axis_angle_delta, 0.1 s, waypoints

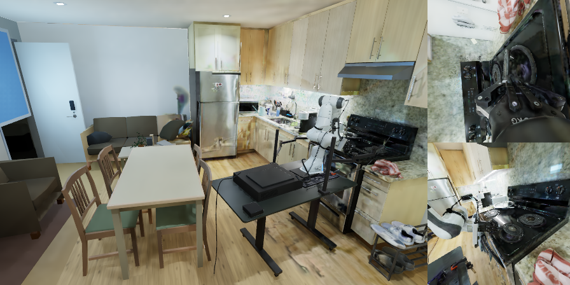R 495 -33 119, 77 -56 -32, -26 17 -95, 6. Camera -1745 -1291 899, 42 85 -32, 90 -44 0

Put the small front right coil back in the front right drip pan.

position: -0.3 0.5 -1.2; rotation: 0.83 -0.56 0.04 0.7; gripper: 0.0
